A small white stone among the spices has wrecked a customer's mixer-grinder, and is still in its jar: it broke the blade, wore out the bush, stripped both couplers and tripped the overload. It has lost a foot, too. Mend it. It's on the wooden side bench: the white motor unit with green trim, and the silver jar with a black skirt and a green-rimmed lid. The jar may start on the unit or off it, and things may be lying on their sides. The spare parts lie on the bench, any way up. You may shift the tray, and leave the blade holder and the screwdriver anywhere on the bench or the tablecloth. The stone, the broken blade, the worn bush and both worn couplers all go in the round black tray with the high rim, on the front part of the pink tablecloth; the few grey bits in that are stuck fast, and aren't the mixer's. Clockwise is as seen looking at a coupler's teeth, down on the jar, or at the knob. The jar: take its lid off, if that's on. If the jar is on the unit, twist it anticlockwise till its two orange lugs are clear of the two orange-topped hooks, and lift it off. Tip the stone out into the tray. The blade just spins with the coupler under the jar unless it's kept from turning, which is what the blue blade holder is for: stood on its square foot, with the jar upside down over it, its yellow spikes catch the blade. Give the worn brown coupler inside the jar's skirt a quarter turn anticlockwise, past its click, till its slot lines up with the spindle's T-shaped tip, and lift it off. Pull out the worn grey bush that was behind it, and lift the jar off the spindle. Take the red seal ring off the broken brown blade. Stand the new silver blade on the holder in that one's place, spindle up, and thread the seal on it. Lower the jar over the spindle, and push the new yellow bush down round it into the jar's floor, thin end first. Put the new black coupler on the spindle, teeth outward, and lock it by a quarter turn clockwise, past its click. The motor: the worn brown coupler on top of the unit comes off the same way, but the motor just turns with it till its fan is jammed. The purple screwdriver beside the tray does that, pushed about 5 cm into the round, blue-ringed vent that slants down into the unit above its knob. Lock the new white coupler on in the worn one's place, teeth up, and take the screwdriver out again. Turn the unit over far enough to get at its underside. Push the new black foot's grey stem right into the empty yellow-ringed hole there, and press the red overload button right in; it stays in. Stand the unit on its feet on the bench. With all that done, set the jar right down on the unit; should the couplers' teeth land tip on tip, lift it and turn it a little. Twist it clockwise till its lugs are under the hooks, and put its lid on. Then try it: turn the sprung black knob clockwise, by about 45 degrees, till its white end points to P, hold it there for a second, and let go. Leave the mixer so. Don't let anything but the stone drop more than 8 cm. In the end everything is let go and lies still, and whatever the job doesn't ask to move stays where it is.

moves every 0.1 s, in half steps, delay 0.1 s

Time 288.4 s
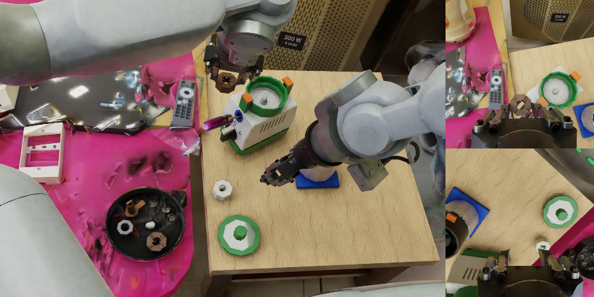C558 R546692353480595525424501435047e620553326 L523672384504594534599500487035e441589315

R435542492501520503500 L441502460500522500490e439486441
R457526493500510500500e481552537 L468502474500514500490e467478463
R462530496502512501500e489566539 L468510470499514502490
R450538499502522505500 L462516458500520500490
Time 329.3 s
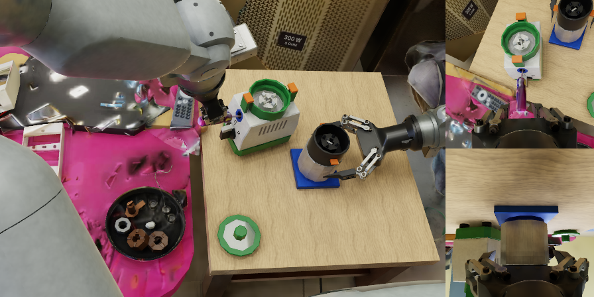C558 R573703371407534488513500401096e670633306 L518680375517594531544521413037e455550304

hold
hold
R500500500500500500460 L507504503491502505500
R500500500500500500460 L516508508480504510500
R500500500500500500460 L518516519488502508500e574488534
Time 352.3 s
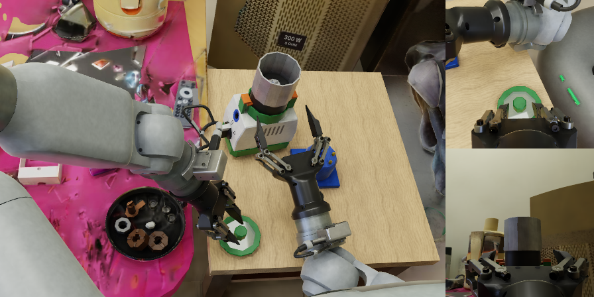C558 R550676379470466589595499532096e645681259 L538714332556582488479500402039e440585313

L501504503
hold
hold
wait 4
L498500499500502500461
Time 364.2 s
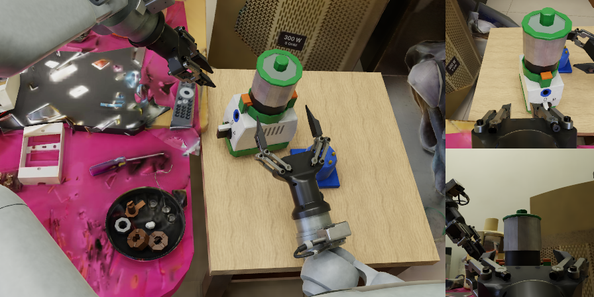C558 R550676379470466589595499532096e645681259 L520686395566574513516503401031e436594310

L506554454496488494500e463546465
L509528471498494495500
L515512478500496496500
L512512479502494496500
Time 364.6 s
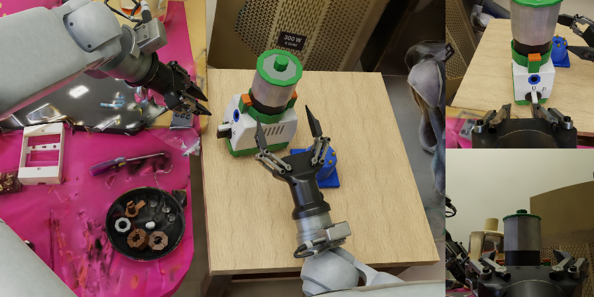C558 R550676379470466589595499532096e645681259 L520695389567573516522501403031e430600305

L510518474500496496500
L508514477500498496500
L506510483
L506508487499496497500
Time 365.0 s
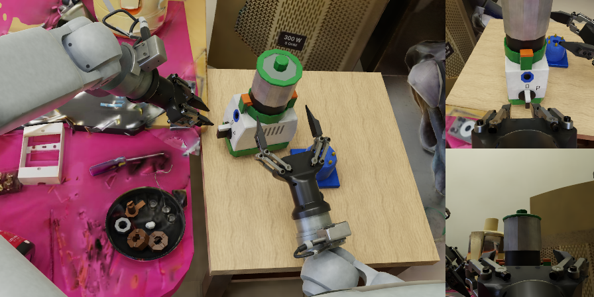C558 R550676379470466589595499532096e645681259 L521698384568571518525501403031e428602303

L505508489
L503508488
L502508490
L501508489500498500500
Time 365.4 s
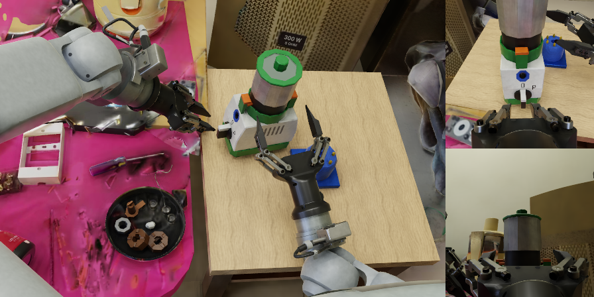C558 R550676379470466589595499532096e645681259 L522700382568571519526500404031e427603301

L501508489e492512490
L502504492
L505496503
L504492506
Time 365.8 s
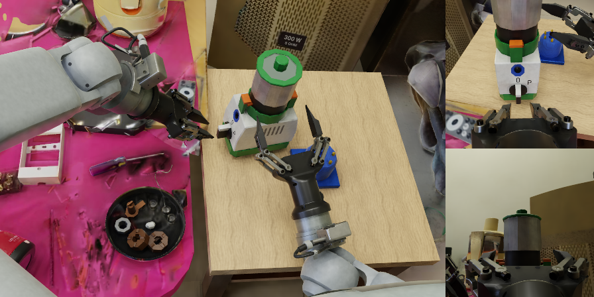C558 R550676379470466589595499532096e645681259 L522702380568571519527500404031e426604300

L502494505
L502494505
L502494505
L502494505
L502494505
L503496503
L501496503
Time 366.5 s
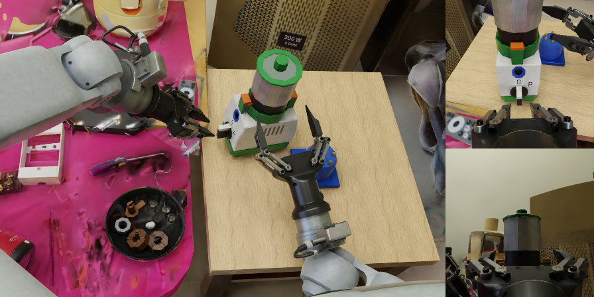C558 R550676379470466589595499532096e645681259 L522701381568571519527500404031e426604301

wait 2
L511508505
L521516507
L523518506
L517512506
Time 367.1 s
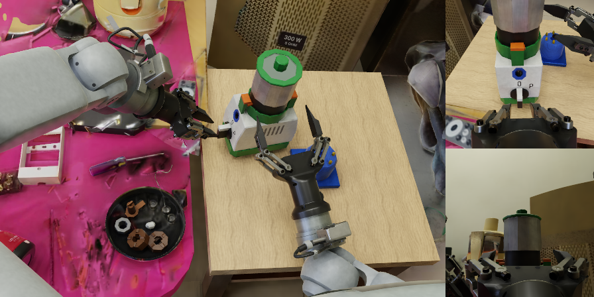C558 R550676379470466589595499532096e645681259 L525704382568571519527500404031e428605302

L513508506
L511508505
L509508504
L509508504
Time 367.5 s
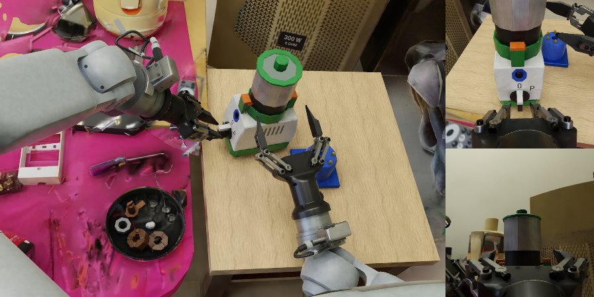C558 R550676379470466589595499532096e645681259 L527706382568571519527500404031e430606304

L509506504
L509506504
L507504503
L504502502
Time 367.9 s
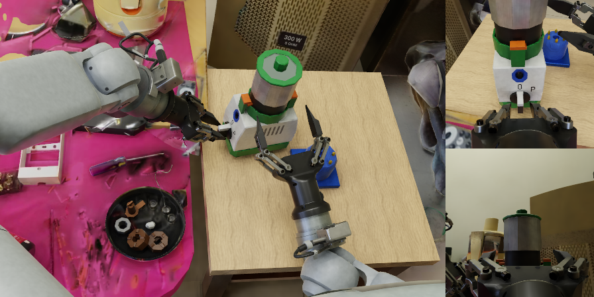C558 R550676379470466589595499532096e645681259 L528707383568571519527500404031e430607305

hold
hold
hold
L502498501501500498468
L502500501501500498468
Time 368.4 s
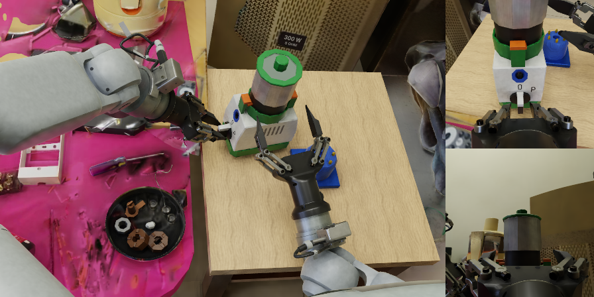C558 R550676379470466589595499532096e645681259 L529707383568570519527501404016e430607306

L499500502500500500480
L497500501500500500491
L497500501500500500491
L498500499500500500491
L498500499
hold
L499500502514498504491
L499500502529498509491
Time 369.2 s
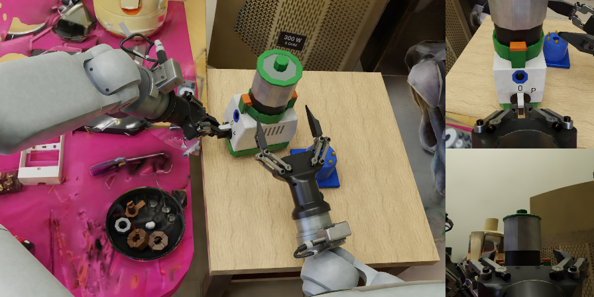C558 R550676379470466589595499532096e645681259 L529707383568570522527504404010e430607304

L499500497534500511491
L502500492533502511491
L501502494533502509491e480516471
L501502494533500509491e480522471
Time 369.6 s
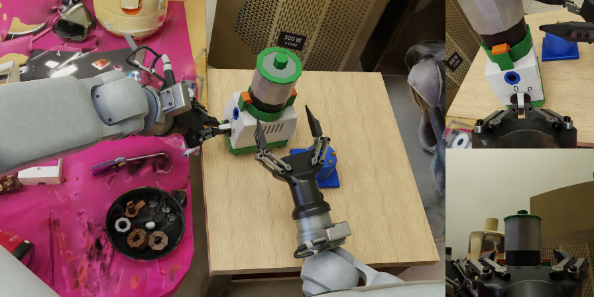C558 R550676379470466589595499532096e645681259 L528707385562566543525535410010e426609300

L502500492533500509491
L503500493533500509491
L503500493533500509491
L503502493533500509491
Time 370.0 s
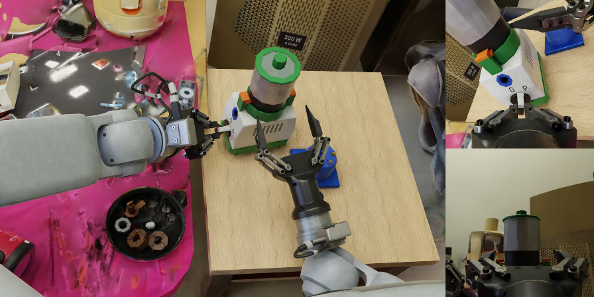C558 R550676379470466589595499532096e645681259 L528707385557559557523555420010e424612296

L503502495533500509491
L503500495533500511491e499532488
L503502495519500507491e498524490
L503500495
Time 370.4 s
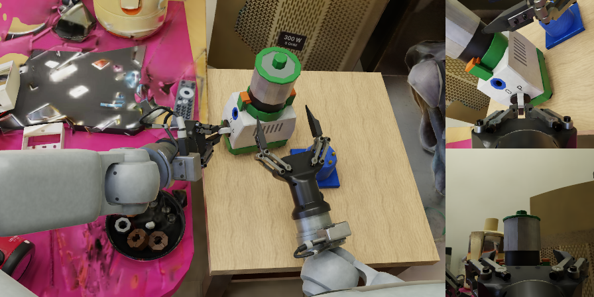C558 R550676379470466589595499532096e645681259 L528706385554549569519572434010e424616295

L502502496
L503502495
L503502495
L502502496
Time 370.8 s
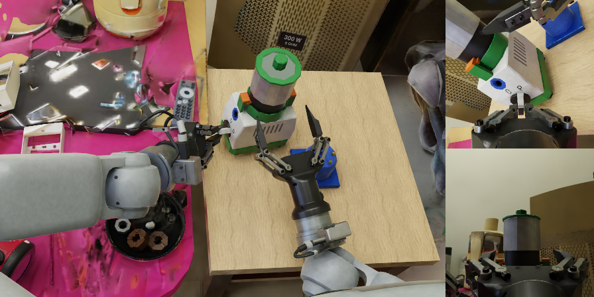C558 R550676379470466589595499532096e645681259 L528706385554549569519572434010e424617295

L502502496
L502502496
L502502496
L502502496
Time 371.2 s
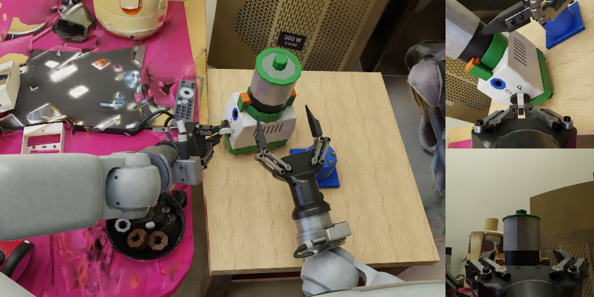C558 R550676379470466589595499532096e645681259 L528706385554549569519572434010e424617295

L502502496
L502502496
L502502496
L502502496
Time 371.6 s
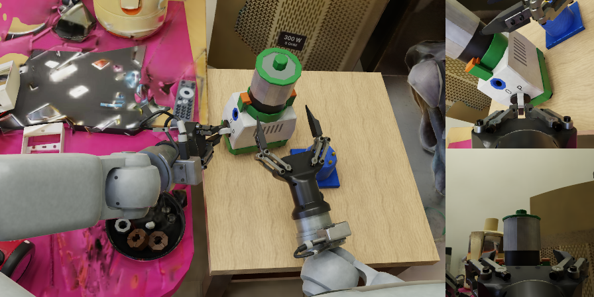C558 R550676379470466589595499532096e645681259 L528706385554549569519572434010e424617295

hold
hold
hold
hold
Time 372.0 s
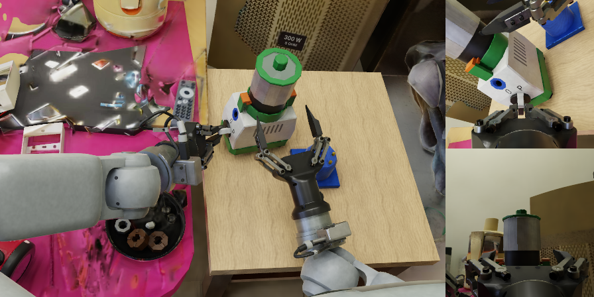C558 R550676379470466589595499532096e645681259 L528706385554549569519573434010e424617295

hold
hold
hold
L501502498485500495514
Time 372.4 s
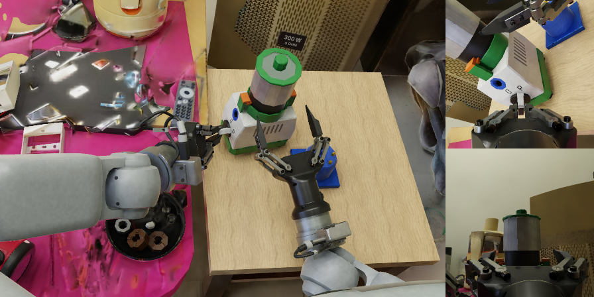C558 R550676379470466589595499532096e645681259 L528706384554550568520571432011e423616295

L501502498469500490500
L499500502463502490500
L497494507465500490492
L495494511467498491490
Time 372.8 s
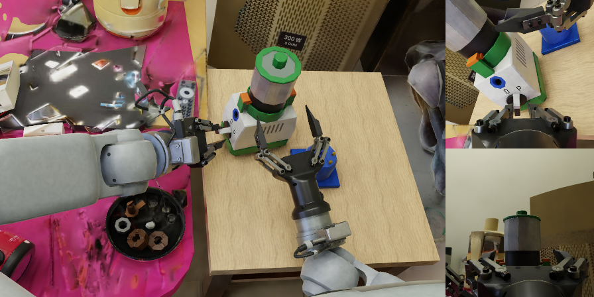C558 R550676379470466589595499532096e645681259 L529707382559560554523552418021e423614295

L495496511467500491492e504502506
L496498509465500490500e507508508
L495498511465498490500
L495500511465498490500
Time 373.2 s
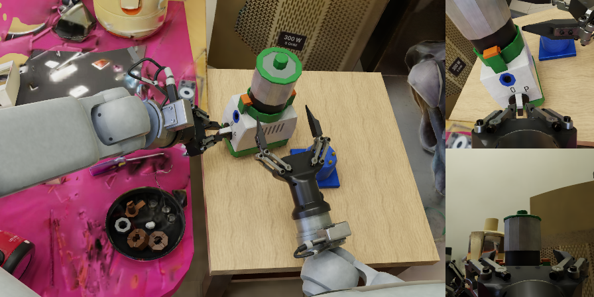C558 R550676379470466589595499532096e645681259 L530707382565568534526523406015e425613298

L492498512467498491500
L491496516467498491500
L492496518467498491500
L473476516482496496500e502504501
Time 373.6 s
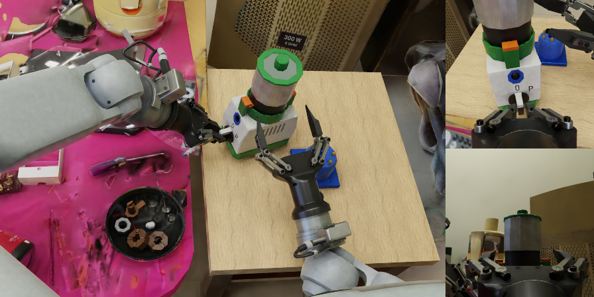C558 R550676379470466589595499532096e645681259 L530708380569570517526498403014e427613300

L453456511e478494472
L446442508
L452440504
L472460509
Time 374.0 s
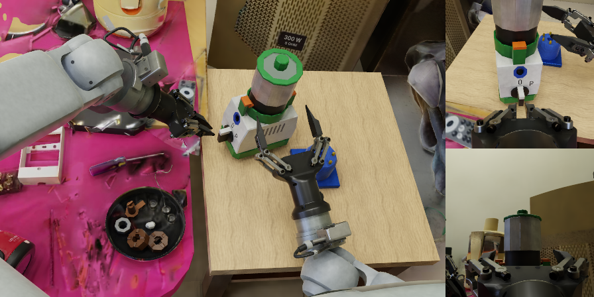C558 R550676379470466589595499532096e645681259 L521700379569571516527496404014e425612298

L488482512
L498492510
L497492512
L497492512
L497492512
L497492512
L497492512
L496492514
L496492514
L497494512
L495494511
L495494511
L497494512
L497494512
L497494512
L497494512
L497494512
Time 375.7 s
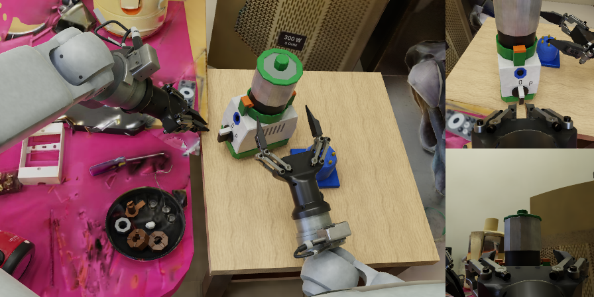C558 R550676379470466589595499532096e645681259 L520698380569570517527496404014e423610296

L497494507
L498496504
hold
hold
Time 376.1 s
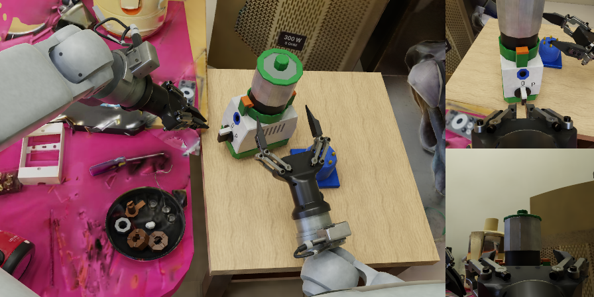C558 R550676379470466589595499532096e645681259 L519698380569570517527497404014e423610296

hold
hold
hold
hold
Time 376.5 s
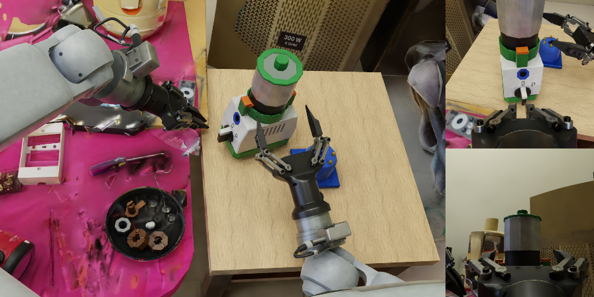C558 R550676379470466589595499532096e645681259 L519698380569570517527497404014e423610296

done
